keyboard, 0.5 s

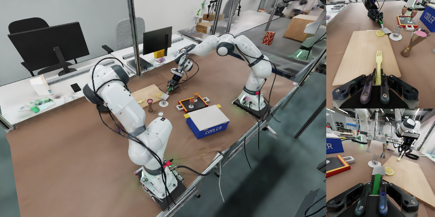R 62 922 1198, -48 40 -78, -88 -17 45, 20. L -255 927 1024, 55 77 32, 49 1 -87, 15. Camera 964, 0 70 72, 100 0 0

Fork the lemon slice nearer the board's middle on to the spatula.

R> a9 w5 x20 L> d16 r40 w3 k9 q15 l1 x14
